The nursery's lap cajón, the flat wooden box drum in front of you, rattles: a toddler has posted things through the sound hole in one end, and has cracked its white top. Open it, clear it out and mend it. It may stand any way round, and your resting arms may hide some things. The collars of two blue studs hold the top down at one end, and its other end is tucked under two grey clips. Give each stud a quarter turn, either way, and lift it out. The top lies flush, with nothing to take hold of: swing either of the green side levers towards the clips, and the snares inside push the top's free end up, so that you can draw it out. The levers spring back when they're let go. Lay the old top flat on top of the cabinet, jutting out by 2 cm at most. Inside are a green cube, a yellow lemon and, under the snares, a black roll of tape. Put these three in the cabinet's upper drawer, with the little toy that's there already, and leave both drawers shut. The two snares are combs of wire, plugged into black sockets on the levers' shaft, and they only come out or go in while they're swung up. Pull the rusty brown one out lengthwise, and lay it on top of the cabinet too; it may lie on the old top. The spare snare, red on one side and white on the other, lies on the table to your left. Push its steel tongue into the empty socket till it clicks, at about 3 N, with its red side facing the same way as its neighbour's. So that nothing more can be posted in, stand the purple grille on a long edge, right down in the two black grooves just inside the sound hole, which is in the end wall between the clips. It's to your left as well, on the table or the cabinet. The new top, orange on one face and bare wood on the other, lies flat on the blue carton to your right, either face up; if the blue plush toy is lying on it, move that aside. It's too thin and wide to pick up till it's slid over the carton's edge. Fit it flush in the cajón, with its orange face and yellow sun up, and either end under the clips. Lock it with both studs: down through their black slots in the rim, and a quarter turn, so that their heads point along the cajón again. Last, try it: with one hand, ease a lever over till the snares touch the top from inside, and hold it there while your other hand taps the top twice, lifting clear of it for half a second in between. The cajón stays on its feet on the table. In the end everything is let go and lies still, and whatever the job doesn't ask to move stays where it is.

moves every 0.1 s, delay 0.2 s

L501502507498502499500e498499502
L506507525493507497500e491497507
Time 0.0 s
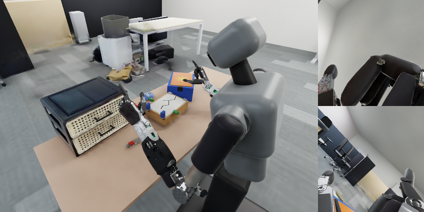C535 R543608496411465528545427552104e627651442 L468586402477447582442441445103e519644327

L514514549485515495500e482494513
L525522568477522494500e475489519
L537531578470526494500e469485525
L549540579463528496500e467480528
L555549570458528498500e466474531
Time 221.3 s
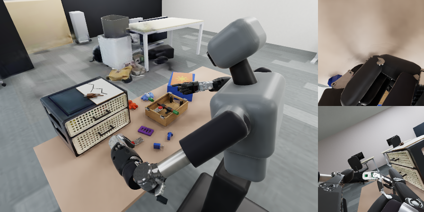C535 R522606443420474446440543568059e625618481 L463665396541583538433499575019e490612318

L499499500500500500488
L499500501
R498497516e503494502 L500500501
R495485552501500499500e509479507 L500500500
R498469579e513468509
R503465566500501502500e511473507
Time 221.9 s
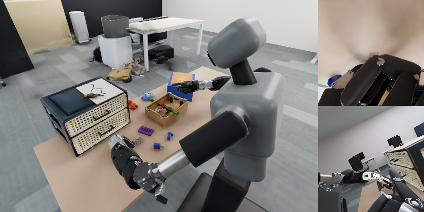C535 R522604448420475445440544567059e625616482 L463665396541583538433499575020e490612318

R502481530e504488503
R500496506
hold
hold
hold
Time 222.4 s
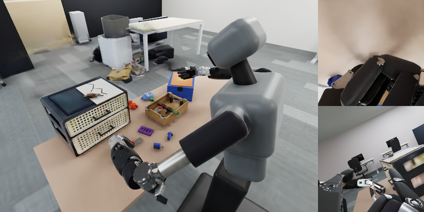C535 R522595468420474445440543567059e629608484 L463665396541583538433499575020e490611317

L500477500
L500455500
L499467501
L500490501
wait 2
L504500505501500501490e500501501
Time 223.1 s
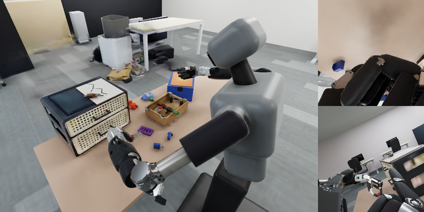C535 R522595468420474445440543567059e629608484 L463654396541583538434499575020e489608315

L513497517504501504490e501505503
L525492532508502509490e502509505
L536483544513503513490e503513508
L545472551518504515490e503515510
L551460551522503516490e504517511
L555449545526501516490e505517512
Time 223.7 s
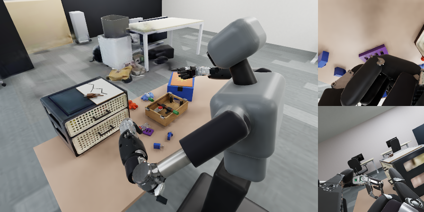C535 R522595468420474445440543567059e629608484 L476647414526581552438472574020e490612318

L555440536529500515490e506516511
L550437525529499513490e506515511
L542440514526499510490e506513509
L532451505521499507490e505510507
L519470500513499504490e503506504
